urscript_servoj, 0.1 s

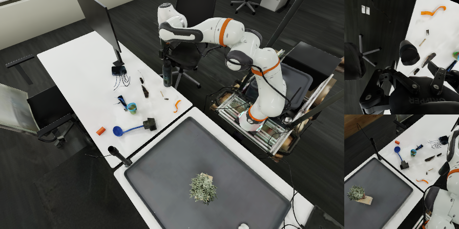R joints -68 36 -14 -66 10 102 -5, 178 -710 271, 0 1 -100, 97 25 0, 88. Camera 771 -6 1002, -35 -38 -86, -74 67 0
servoj([-1.1799, 0.6276, -0.2365, -1.1599, 0.1805, 1.7784, -0.0850])
rq_move(1)

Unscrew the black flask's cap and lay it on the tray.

servoj([-1.1725, 0.6327, -0.2348, -1.2231, 0.1833, 1.8499, -0.0862])
